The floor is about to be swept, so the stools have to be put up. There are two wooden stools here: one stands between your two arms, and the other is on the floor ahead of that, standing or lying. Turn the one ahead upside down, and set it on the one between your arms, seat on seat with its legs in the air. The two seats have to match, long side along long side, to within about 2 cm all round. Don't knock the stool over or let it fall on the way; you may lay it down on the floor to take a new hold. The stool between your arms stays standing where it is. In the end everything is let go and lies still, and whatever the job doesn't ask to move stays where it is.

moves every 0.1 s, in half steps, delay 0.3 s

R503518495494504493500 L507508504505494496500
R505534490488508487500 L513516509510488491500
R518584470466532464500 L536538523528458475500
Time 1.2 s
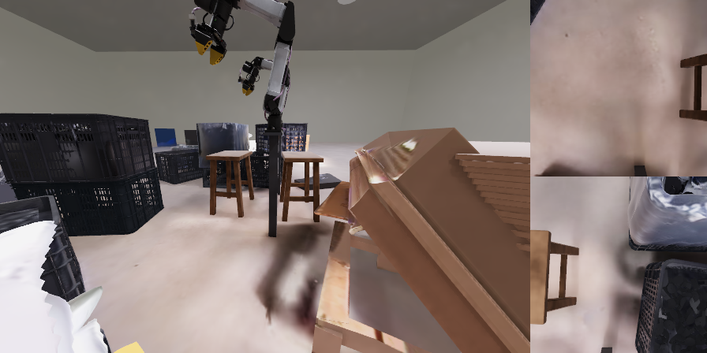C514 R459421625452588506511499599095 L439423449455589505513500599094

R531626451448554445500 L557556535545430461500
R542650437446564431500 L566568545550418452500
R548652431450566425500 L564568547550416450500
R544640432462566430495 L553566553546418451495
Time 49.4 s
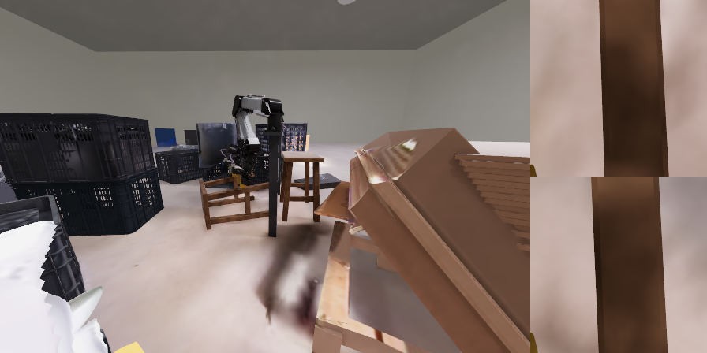C514 R437573553464591482456500590076 L462572488459590487467499594075

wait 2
R496510501 L497512505500498500500
R492520502499496498500 L494522508
R484544501 L487544506
R487570506503496495500 L486560496497496497500
R497582509504498493500 L484564488
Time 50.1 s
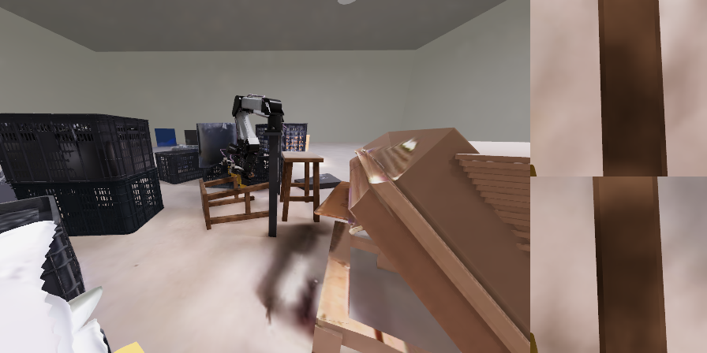C514 R434573551461590480455501589076 L461573489459590488467498594075

R507580510505498490500 L482560480494498495500
R513562509505498490500 L488544481494500495500
R511546509506498492500 L493532485496504495500
R514530511506500492500 L500518492497504497500
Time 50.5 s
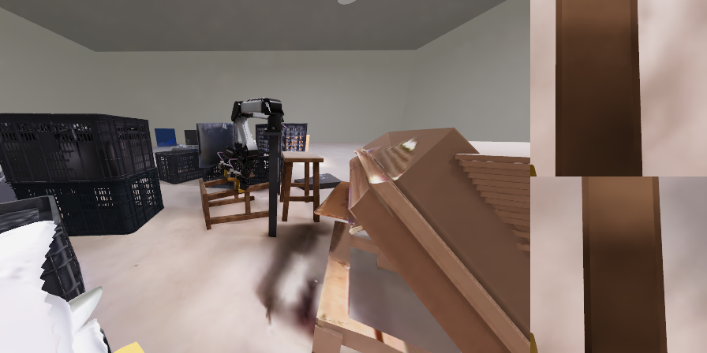C514 R430581550461589479454501589076 L458582490459590487464497593075

R516522512504500493500 L501512496
R519520515504500493480 L501508498499502496481
R521522515504500493480 L501506498499502496481
R521522515504500493490 L501506496499502496490
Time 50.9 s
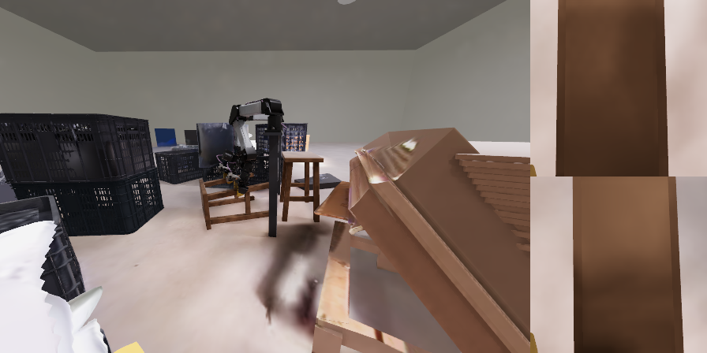C514 R428584549461590479454501589072 L457585488459590486464498593071

R521520515504500493500 L503506495
R519518515505500494500 L505506494
R511512509 L506504498
R506506505502500499460 L504502501499502498460
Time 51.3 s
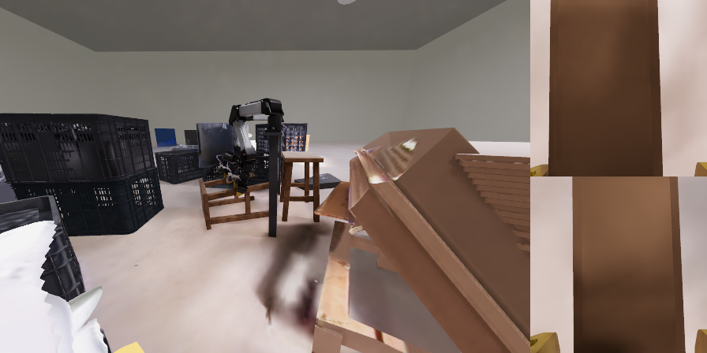C514 R429585549462590479454501589057 L456585488459590486465498594057

R501502502500500500460 L501500502500500500460
R498498501500500500462 L501500502500500500462
R498498501501500502469 L497500505502500501469
R499498502502500501469 L497500505502500501469
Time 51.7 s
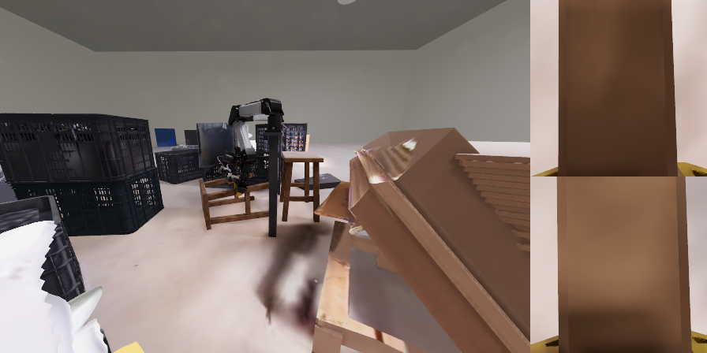C514 R431587550464591480453502588032 L457586487460591485465500594032

R497498503502500501469 L497500505502500501469
L499500504
L499500504
L497500505
L499500504
hold
R496494499 L496496501
R491490498501500504490 L494492500501500502490
R478474496498498509490 L483478499498500509490
R464458492498496513490 L472464496496498514490
R452442487498494520490 L460448493495498518490
R438424483497494524490 L449434490493496525490
R423406479494492529490 L438418487492494530490
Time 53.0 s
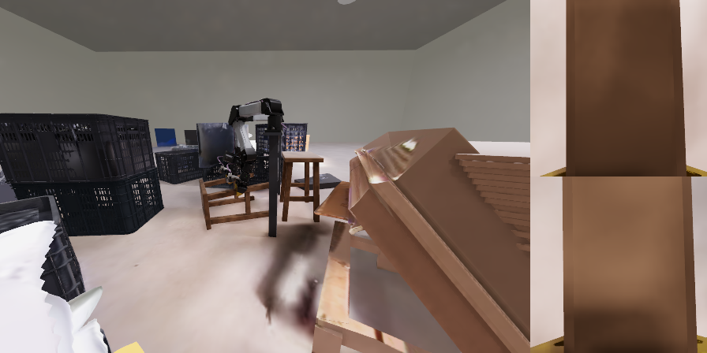C514 R431587550464591480453501589032 L457586487460591486465500594032

R405392474493490533490 L424406483488492537490
R399378476496492535490 L416392484486496538490
R396364481498494534490 L409380483485498540490
R403340496505500524490 L402358488488508531490
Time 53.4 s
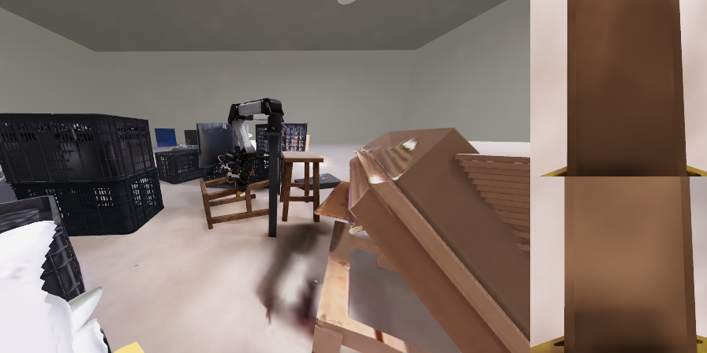C514 R432583550465591480454502589032 L458582487463592488466499594032

R408320507513506517490 L399342491494516521490
R412300518519512509490 L393330490497522511490
R416292527524518503490 L391328491501528504490
R424290533527522500490 L393332492504530499490
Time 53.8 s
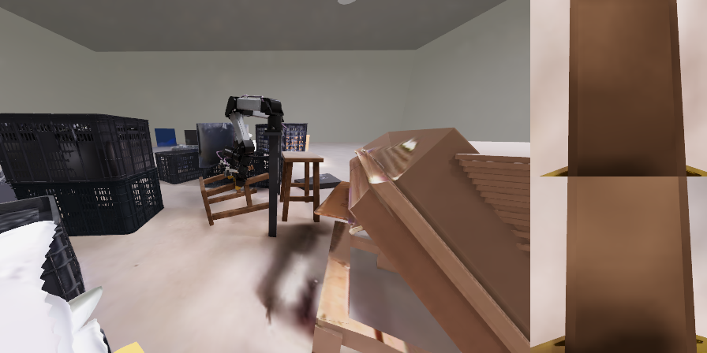C514 R431573550469593482456503590032 L455571486466594490469498595032

R436288536530524497490 L402334492507532494490
R446286537534524494490 L412334493510532491490
R456282540535526492490 L424334496513532488490
R470278545536528489490 L432332502515532487490
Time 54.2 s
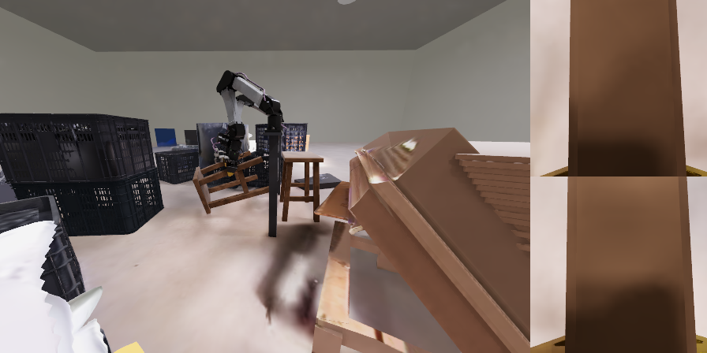C514 R427546551481598493466500594032 L444547485478598501478494597032

R481272548538530488490 L440330508517532487490
R498268549541530490490 L453330516519532488490
R508264548539528492490 L465326523522530489490
R525266547539526497490 L488328529525526493490
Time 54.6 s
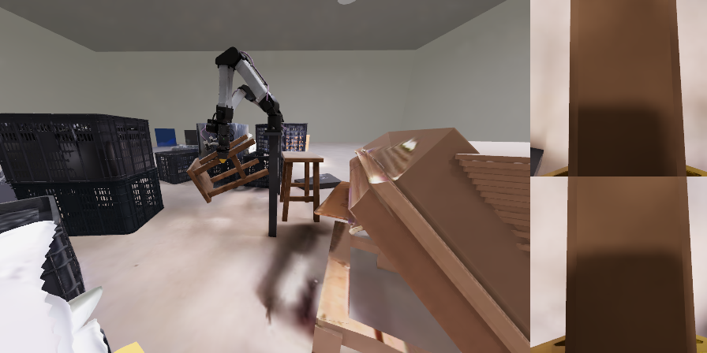C514 R427524551497600502474497596032 L438528484494599511484489598032

R539268545537524499490 L505330532525522493490
R556278546532524503490 L529336535524518495490
R570288546529522506490 L549342538522516496490
R589304544526522509490 L572350539518514499490
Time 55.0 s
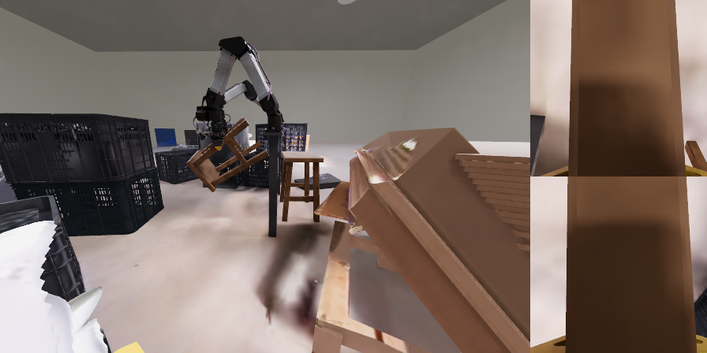C514 R429505552508599510479491597032 L437514485504598518489483598032

R601314545522522510490 L589356540514512498490
R620332543516522512490 L607366537510512499490
R631348540514524511490 L622376530505510496490
R641366533507524510490 L632382521500510494490
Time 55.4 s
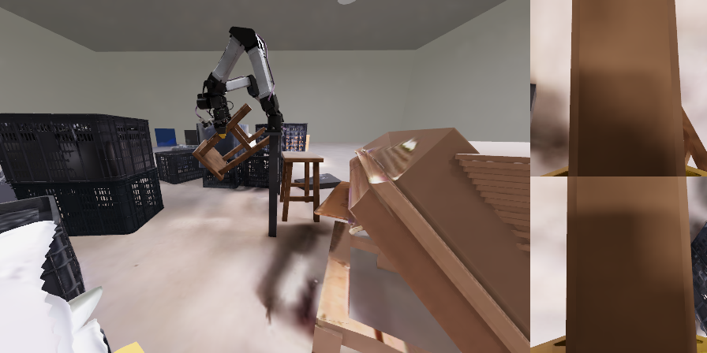C514 R442483555515598516483487598032 L448495488510597523493478597032

R646380527503526510490 L635386512494510493490
R651392522498528509490 L635390503488512493490
R651400517497530509490 L633392498486510494490
R652410511494530508490 L631394490482510495490
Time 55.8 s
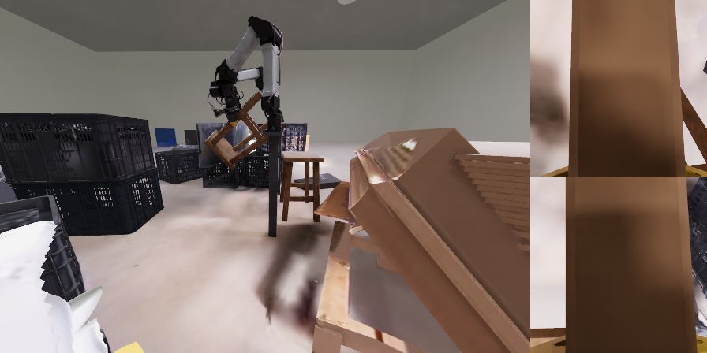C514 R464469559518597515489487598032 L465481492514597522498478598032

R652418506492532507490 L629392484479508494490
R648424497487532504490 L626390483477508492490
R643430490484534501490 L626392481478506490490
R640436481480532496490 L630398480478504484490
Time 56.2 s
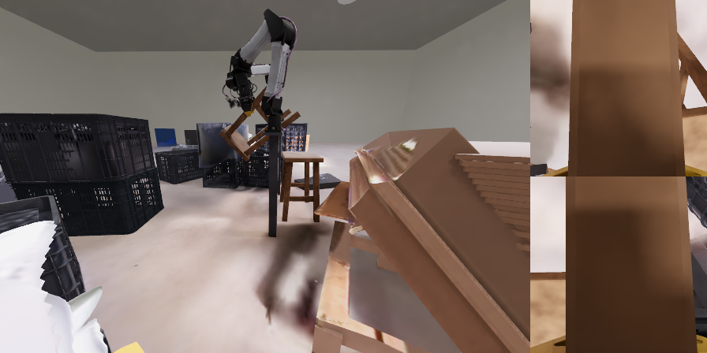C514 R485460562522597511495490599032 L483470494518597516504483598032

R638442473476530490490 L632402481481502479490
R636446467476528482490 L633408491488500472490
R635448464474524475490 L634414501494498466490
R632450467476518463490 L637422505499498456490
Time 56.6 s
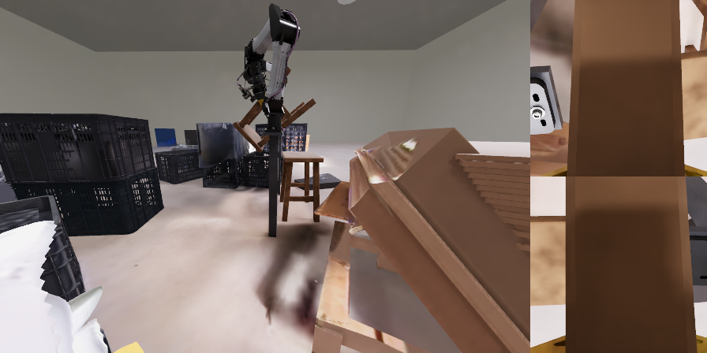C514 R508452562525597503502496600032 L501457494523597505512493599033

R631450469478514454490 L638424509501498448490
R622454474479510446490 L631430506501498439490
R615454480480506441490 L628434501499498434490
R601460480479502435490 L613442501501498429490
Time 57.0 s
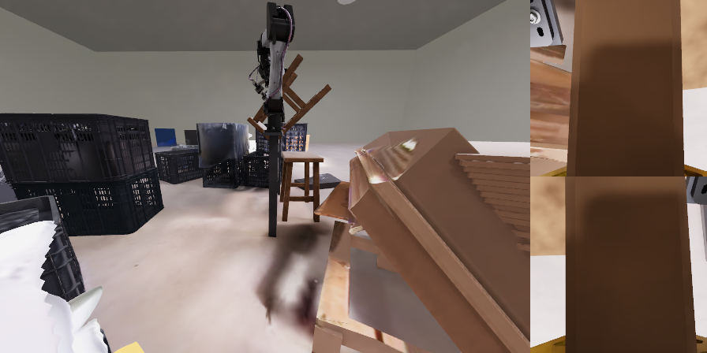C514 R527447561536593496505502600032 L518449493533594498515497599033

R588462480480498433490 L605446502504498424490
R573470480477496430490 L593456503507498420490
R565472479474492428490 L586460508510498416490
R549482475468490428490 L573466507513500412490
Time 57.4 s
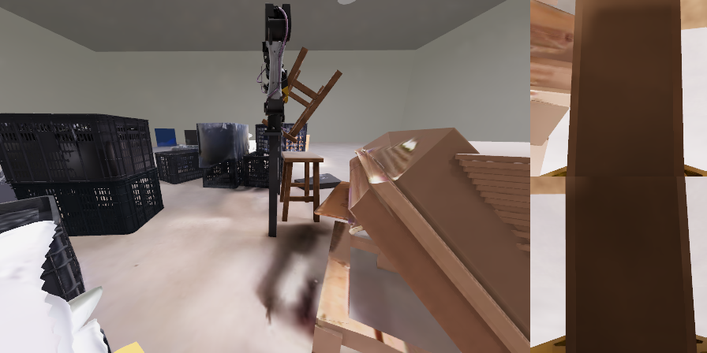C514 R540447560555583492505505600032 L531447493554584493513499599033

R537488470462488430490 L564468506517500411490
R524500470461490434490 L555474509518498413490
R516506470461490439490 L550476512520496415490
R515502475466494443490 L544472516520494421490
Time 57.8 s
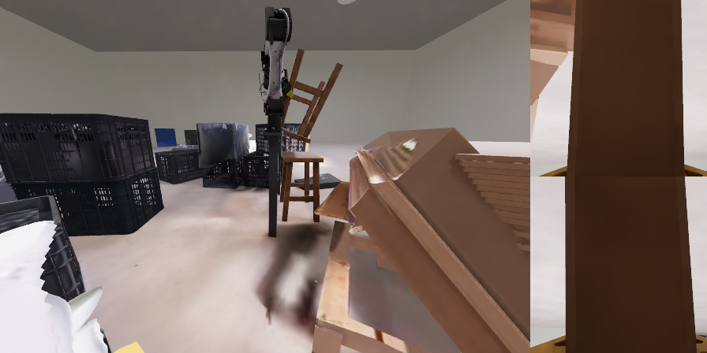C514 R541454560572569493503507600032 L535454492571570493510500600033

R515496479470496448490 L541468517520492427490
R520476482477502457490 L540454515518490436490
R522464483482506462490 L538444516516488443490
R526448484484508467490 L538432516517488451490
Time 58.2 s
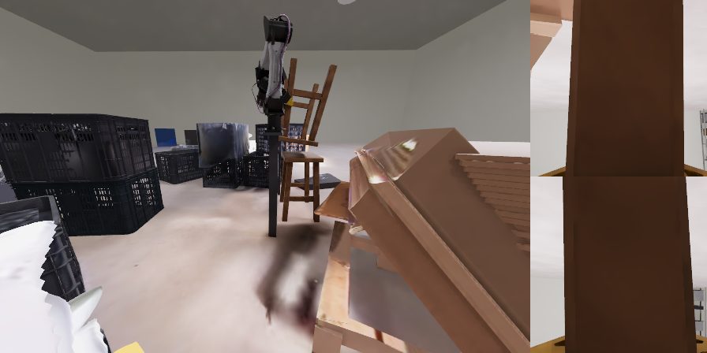C514 R538464559583556494500510600032 L535462491582557492508502600033

R528442483484510469490 L538426516518490455490
R528438483485510471490 L536422516518488457490
R528436483485510471490 L536420516518488457490
R528436483486510473490 L536420516518488457490
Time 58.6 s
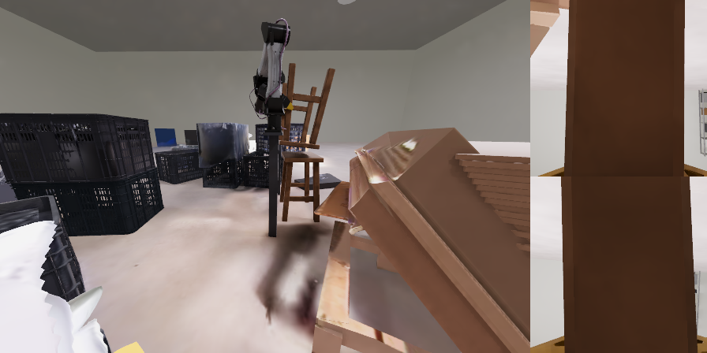C514 R538467559585552495499511599032 L536465491585552491508503600034

R528436483488510472490 L536420516518488457490
R528438483488510472490 L534422515519488459490
R526438484489512472490 L532426515518488461490
R525440486492512473490 L528434517519490465490
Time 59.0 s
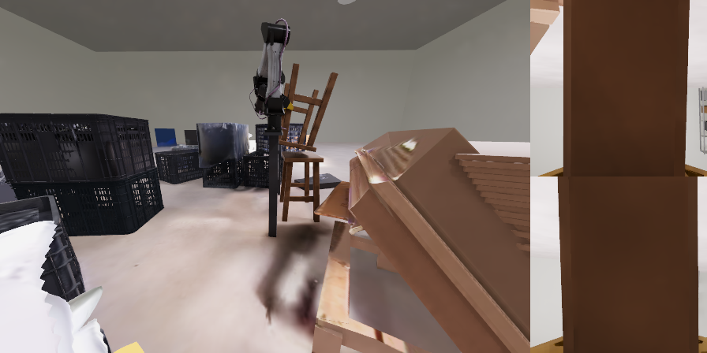C514 R538467559585552495498512599032 L536465491586550492508503600033

R521442487494512475490 L525444520518490470490
R520446492497514476490 L519452521519490473490
R517452495498512480490 L516460525518490478490
R513460496501512481490 L512468526519490480490
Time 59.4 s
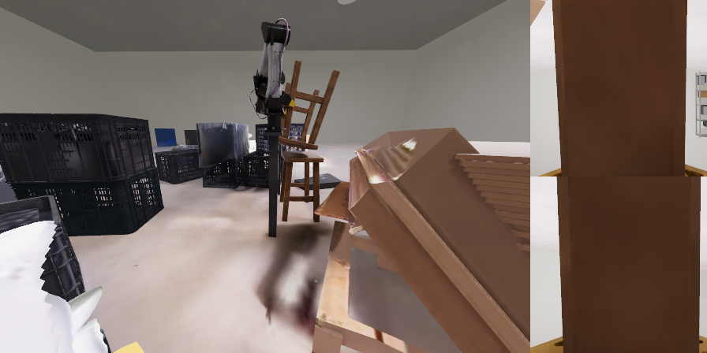C514 R540465558587548494498516599032 L538460490590544492507503600033

R510466497502510485490 L512472526518490482490
R507474496504510486490 L509476524516490483490
R505478496505508490490 L509478524514490483490
R503482497505508490490 L507480525512490486490
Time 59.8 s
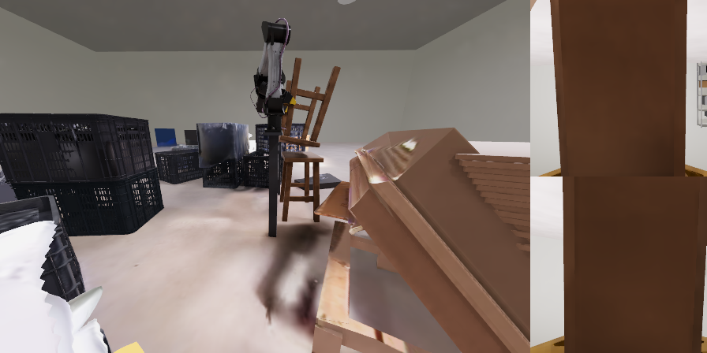C514 R541462558589545492499518598033 L539458490591541493508501600033

R503484497505508490490 L507482525512490486490
R503484497505508490490 L507484523512490486490
R503486497506508492490 L507484523511490488490
R503486495506508492490 L507484523511490488490
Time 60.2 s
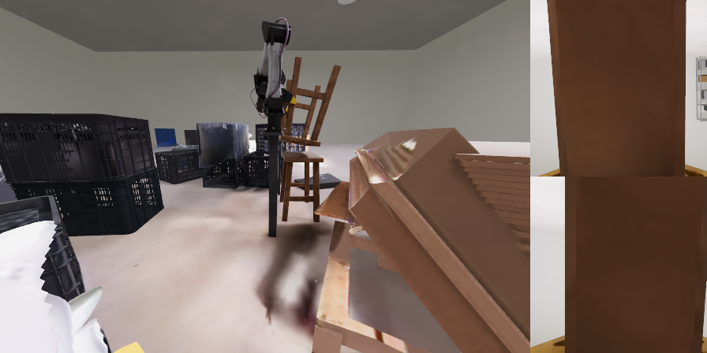C514 R541461558589544492500518598033 L539458490591540493507500600033

R503486495506508492490 L507484523511490488490
R503486495506508492490 L507484523511490488490
R503488495506508492490 L507484523511490486490
R505488494506508492490 L506484521509492487490
R503488495504508493490 L506484521509492487490
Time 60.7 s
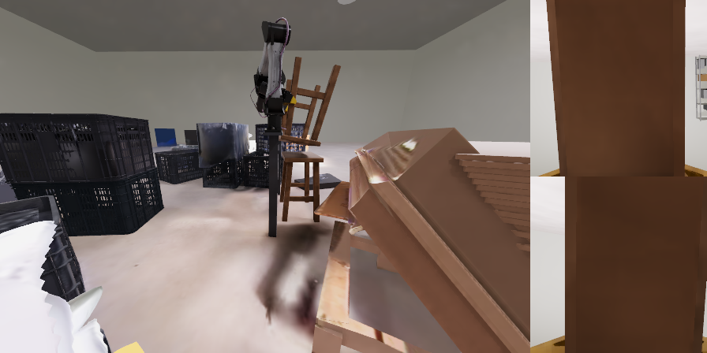C514 R541461558590544492500518598033 L539457490591540494507499600033

R503488495504508493490 L506484521509492487490
R505488494504508493490 L506484521509492487490
R505488494504506493490 L506484521509492487490
R505490494504506493490 L506484521509492487490
R504490493504508493490 L506484521509492487490
R505490494504506493490 L506484521509492487490
R505490494504506493490 L506484521509492487490
R505494494503508491490 L506488519508492485490
R503498495505508488490 L504494520507492483490
R504510493497508482490 L499504519516498476490
R503520491491508478490 L499512517524502470490
R503532491490508474490 L498520515521502466490
R507538488488508472490 L500522513519502465490
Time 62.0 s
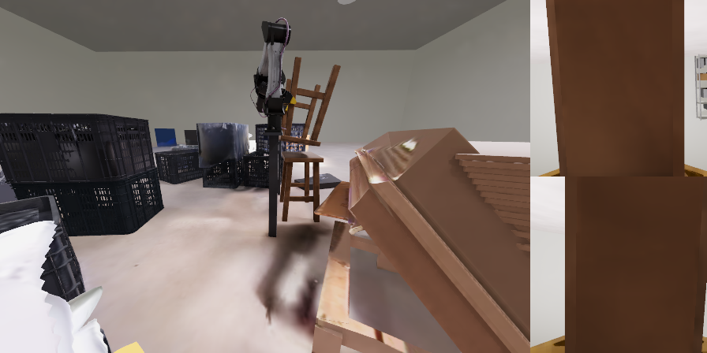C514 R541461559590542492501516599033 L538459491592538494508497600033

R509540487488508472490 L500522513515502466490
R509542487488510474490 L499524511514500469490
R509546487488510481490 L499528511510498476490
R508550485490510486490 L498530509507494483490
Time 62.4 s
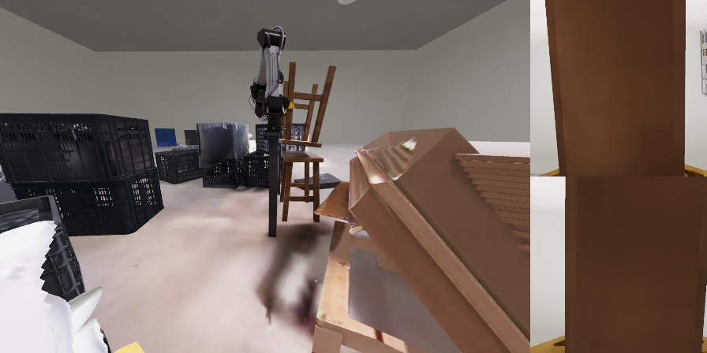C514 R541464560594533492504514599033 L537464492596528492510495599034

R507552483491510490490 L500532508507494488490
R507558481490510495490 L502534506503492491490
R507558481488510495490 L502532506502492491490
R507560481487512498490 L503528503500492492490
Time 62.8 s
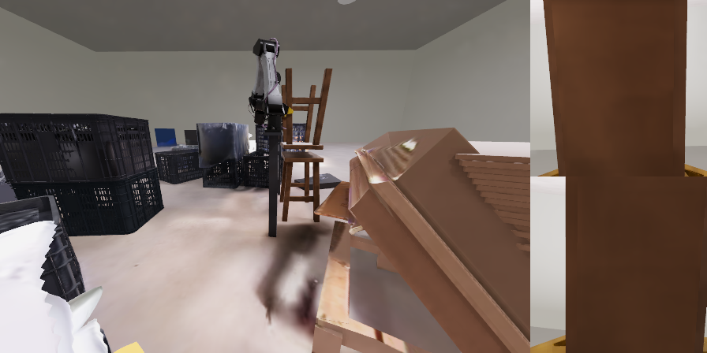C514 R541470561596526493504512599033 L537470493597521490512493599034

R507558481487512500490 L503524503498492492490
R507558481485512500490 L502520501498492492490
R507554481485512500490 L502516501495492491490
R509554481487512500490 L504516501495492491490
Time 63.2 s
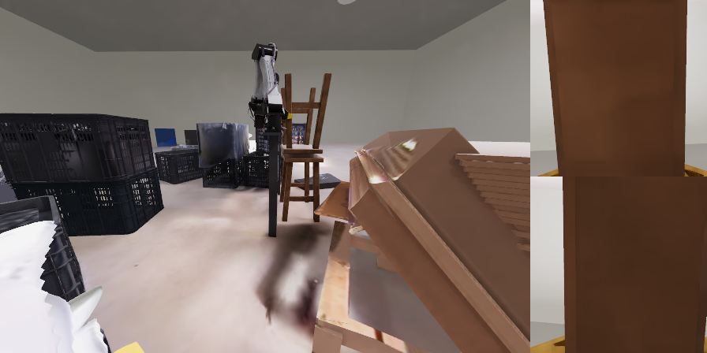C514 R541474562597524493505510599033 L537476493597521490512491599034

R509548481487512500490 L504508499493490490490
R509540483489510499490 L503502497491490490490
R509534483489510499490 L503496497491490490490
R509532483489512499490 L505492496491490490490
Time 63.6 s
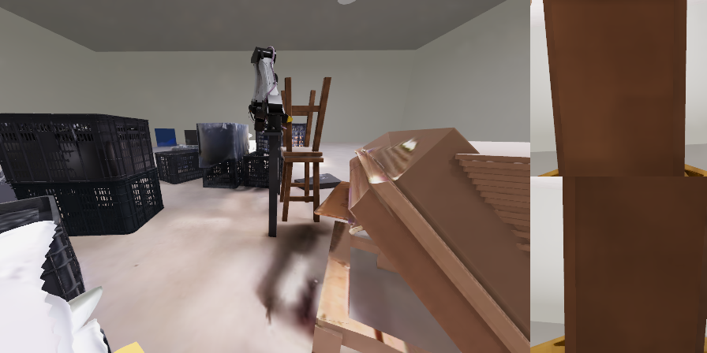C514 R541477562597524493505510599033 L537479493597521490512491599034

R509530483489512499490 L505490496491490490490
R509530483489512499490 L505490496491490490490
R507528481489510499490 L505490496491492490490
R505522482490510501490 L506488498491492490490
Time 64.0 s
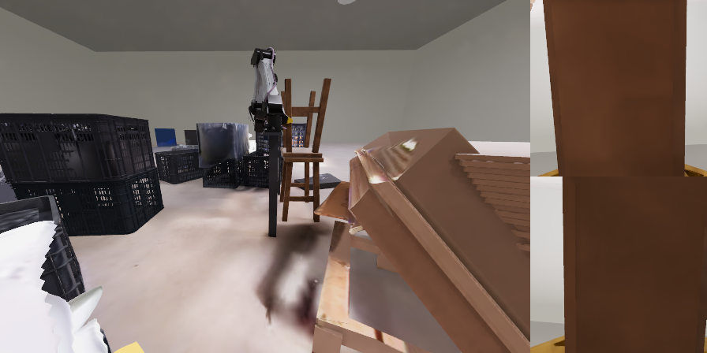C514 R541478562597523492505511599032 L536480493597521490512491599034

R503518482490510503490 L504486499491492490490
R501518483490508503490 L504486499491492490490
R501518483490508503490 L506486498491494492490
R500518485491508505490 L504486499491494492490
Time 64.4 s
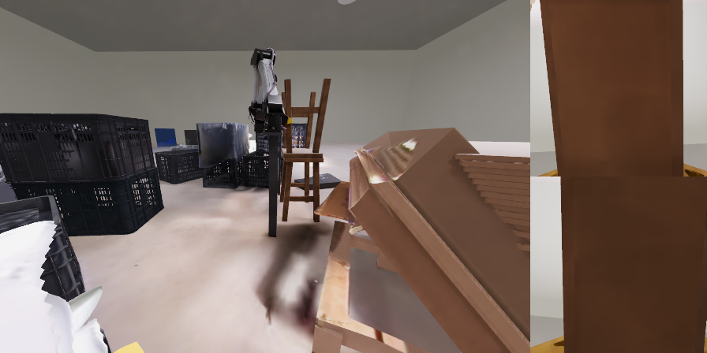C514 R542479561597521491507511599032 L537480493597520491511490599034

R498518486491508505490 L504488501492494494490
R496518487491506505490 L504488501492494494490
R496518487491506505490 L502488501491496497490
R494518487492506507490 L502488501491496497490
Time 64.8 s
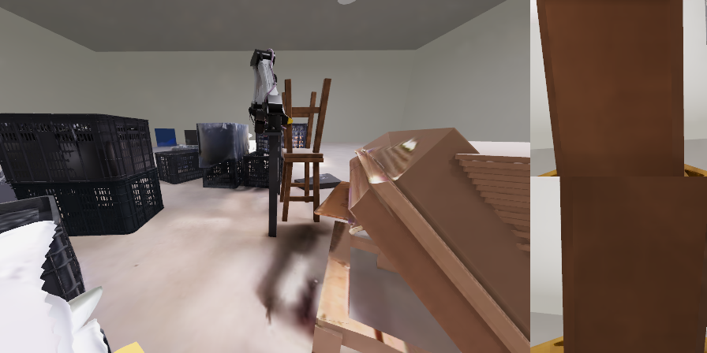C514 R543479561597520490508511599033 L537480493598519492510490599034

R494518487492504507490 L502488501491496497490
R494518487492504507490 L502488501491496497490
R494518487492504507490 L502488501491496497490
R494518487492504507490 L501488502491496497490
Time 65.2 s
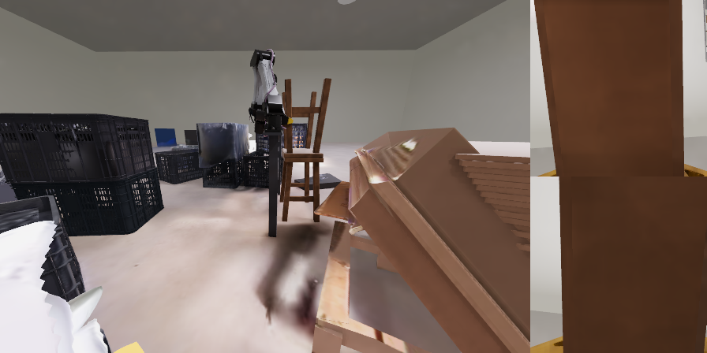C514 R543479561597520489508511599032 L537480493598518492510489599034

R494518487492504507490 L501488502491496497490
R494518487492504507490 L502488501491496497490
R495512491495504504514 L501492502493498498514
R498506494497502503506 L501496502498498499500
R498506494497502503540 L501496502496498499540
R499508504501494504532 L497512490490506507527
R500508515506488505519 L494524481486514510514
R503508532514478506500 L494536466484524515500
R504508534514478506500 L493538464482524516500
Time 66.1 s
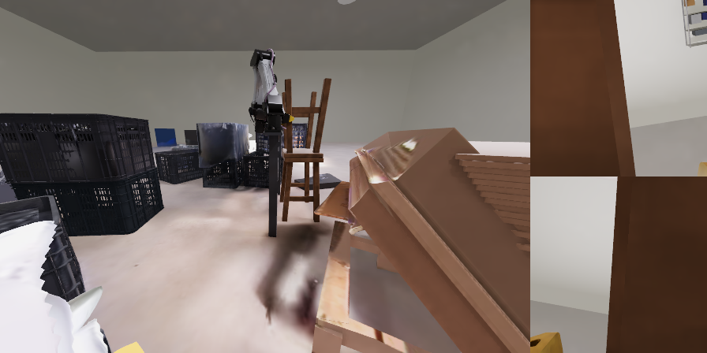C514 R542479556596518477519519596072 L538475498599511505497483599073

R504508534514478506500 L493538464480524516500
R504508534514478506500 L494538466482524516500
R500508535515478508500 L490536466484524517500
R494510535516478510500 L485532465484522517500
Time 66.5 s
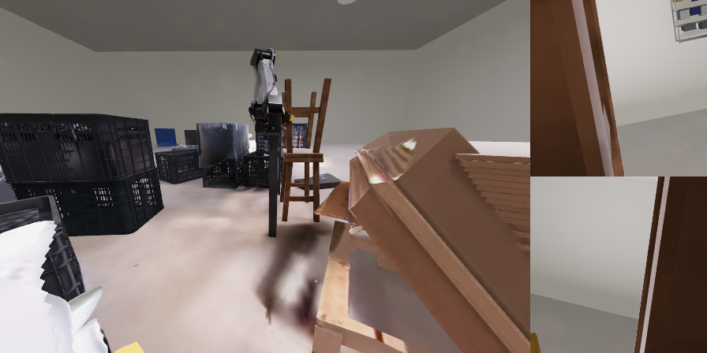C514 R542479556596517477520519596074 L538475498599511505497483599073

R485512548525472513500 L475526459479522521500
R476512559532468517500 L467522453471520523500
R467512562531468520500 L459516454473520527500
R465510563531468520500 L455512455478520530500
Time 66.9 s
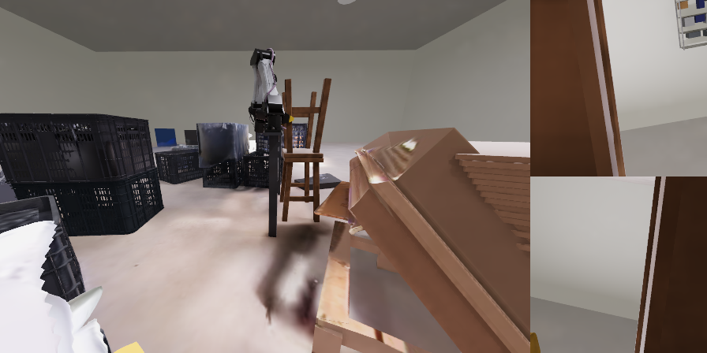C514 R540480556596520479518516597074 L536477497599514503499487599073

R458508563528470523500 L447508457480522531500
R453506564528472525500 L443506455479524534500
R441502562526476530500 L432502460479520535500
R432502560526478532500 L424498462480518539500
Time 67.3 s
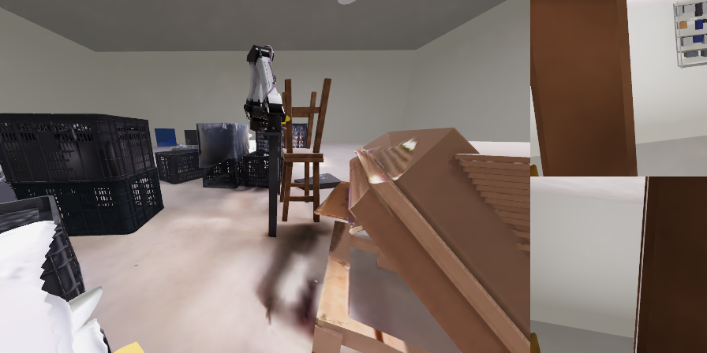C514 R534482556594529482514514598074 L530477496597523503499489599073

R445498552524482524500 L435498471483512534500
R464496548522484516500 L451500475485510527500
R490494551524482510500 L474506470482512518500
R503494551525480505500 L486508467481512514500
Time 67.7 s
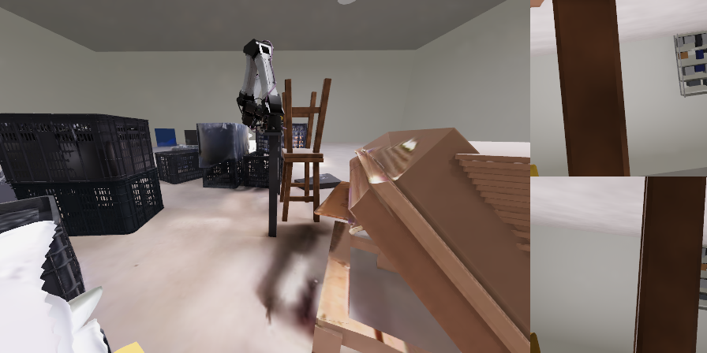C514 R521483556588543480514516598074 L519476498593536505499486599073

R507494550524480503500 L492510467481514512500
R509494550524480503500 L492510467481512512500
R509494550524480503500 L493510469481512512500
R509494550524480503500 L493508469481512512500
